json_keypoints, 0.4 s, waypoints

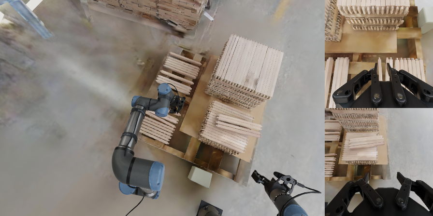R 371 -364 510, 45 -3 -89, 0 -100 3, 87. L 600 199 274, 1 -38 -93, -100 -2 0, 32. Camera 238 162 1439, 27 12 -96, 40 -92 0
{"right": {"points": [317.2, -361.3, 616.9, 370.9, -310.6, 508.2, 370.8, -418.1, 511.1]}, "left": {"points": [599.0, 244.1, 385.4, 574.2, 198.5, 274.2, 625.7, 199.5, 274.2]}}

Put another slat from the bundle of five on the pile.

{"right": {"points": [317.2, -361.3, 617.0, 370.9, -310.6, 508.2, 370.8, -418.1, 511.1]}, "left": {"points": [598.0, 349.2, 327.0, 572.8, 303.6, 215.8, 624.7, 304.6, 215.8]}}
